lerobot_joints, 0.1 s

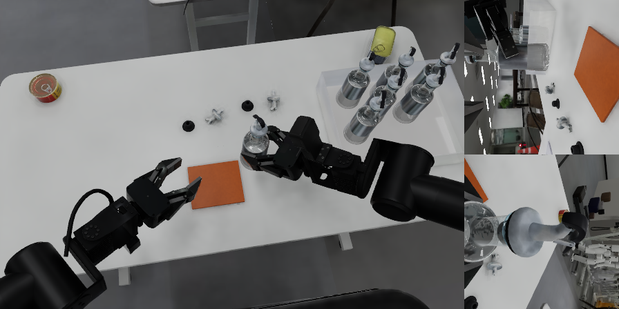R joints -40 -54 76 -106 -54 7 -2, 465 -55 146, 57 71 -42, 78 -62 0, 58. L joints -26 68 -67 -119 -130 5 -1, 406 93 187, 57 -77 -29, 80 60 0, 51. Camera 161 39 879, 37 -6 -93, -15 -99 0
{"right_j1.pos": -40.3, "right_j2.pos": -53.7, "right_j3.pos": 76.1, "right_j4.pos": -106.3, "right_j5.pos": -54.3, "right_j6.pos": 6.7, "right_j7.pos": -2.5, "right_grip.pos": 54, "left_j1.pos": -26.1, "left_j2.pos": 67.7, "left_j3.pos": -66.8, "left_j4.pos": -118.9, "left_j5.pos": -130.0, "left_j6.pos": 4.7, "left_j7.pos": -0.6, "left_grip.pos": 48}

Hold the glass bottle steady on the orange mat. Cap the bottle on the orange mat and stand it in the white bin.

{"right_j1.pos": -37.1, "right_j2.pos": -64.1, "right_j3.pos": 74.1, "right_j4.pos": -113.7, "right_j5.pos": -58.8, "right_j6.pos": 3.8, "right_j7.pos": -9.0, "right_grip.pos": 16, "left_j1.pos": -24.6, "left_j2.pos": 72.0, "left_j3.pos": -66.8, "left_j4.pos": -121.2, "left_j5.pos": -129.6, "left_j6.pos": 7.2, "left_j7.pos": -0.3, "left_grip.pos": 48}
